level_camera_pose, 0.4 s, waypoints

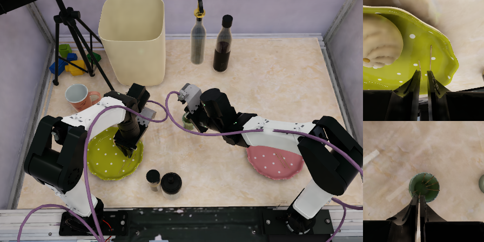R 21 858 477, -60 57 57, 63 -10 77, 1. L -184 909 378, 0 100 -1, 89 0 -45, 7. Camera 953, -1 88 48, 100 1 0
R505715369440557557563490577001 L454727345500600499589500455007

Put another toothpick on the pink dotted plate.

R510699368443559558566491574000 L472710357528594518562497421013
